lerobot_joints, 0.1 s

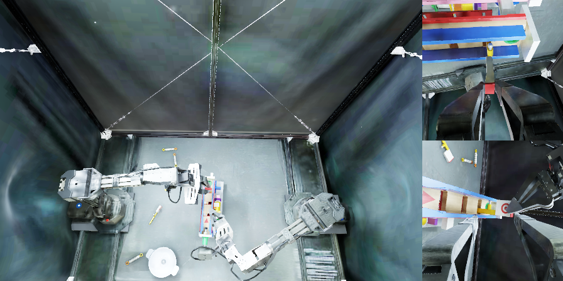R joints 31 14 -5 -66 86 15, -55 -6 288, 77 49 -41, 40 13 91, 40. L joints 6 -2 0 1 61 -171, 46 10 279, 5 -51 -86, 99 -6 10, 9. Camera -219 19 1244, 45 -2 -89, 1 -100 2
{"right_j1.pos": 31.1, "right_j2.pos": 13.6, "right_j3.pos": -4.9, "right_j4.pos": -66.4, "right_j5.pos": 85.9, "right_j6.pos": 14.9, "right_grip.pos": 63, "left_j1.pos": 5.9, "left_j2.pos": -2.0, "left_j3.pos": -0.1, "left_j4.pos": 0.7, "left_j5.pos": 61.4, "left_j6.pos": -170.5, "left_grip.pos": 15}

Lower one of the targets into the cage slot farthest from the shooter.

{"right_j1.pos": 31.1, "right_j2.pos": 13.6, "right_j3.pos": -4.9, "right_j4.pos": -66.4, "right_j5.pos": 85.9, "right_j6.pos": 14.9, "right_grip.pos": 63, "left_j1.pos": 5.9, "left_j2.pos": -2.0, "left_j3.pos": 0.3, "left_j4.pos": 0.7, "left_j5.pos": 61.0, "left_j6.pos": -170.4, "left_grip.pos": 0}
